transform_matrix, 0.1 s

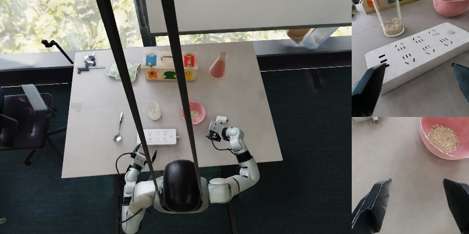R 289 -157 84, 29 58 -76, 92 -38 7, 60. L 200 163 57, 88 -39 -28, -44 -89 -10, 82. Camera 40 33 1037, 32 -2 -95, 0 -100 1
right matrix: 0.244 0.924 0.295 0.289 0.720 -0.376 0.582 -0.157 0.649 0.070 -0.758 0.084; gripper: 0.060
left matrix: 0.209 -0.435 0.876 0.200 -0.212 -0.894 -0.394 0.163 0.955 -0.103 -0.279 0.057; gripper: 0.082

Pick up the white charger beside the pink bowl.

right matrix: 0.259 0.935 0.243 0.310 0.833 -0.344 0.434 -0.184 0.489 0.090 -0.867 0.086
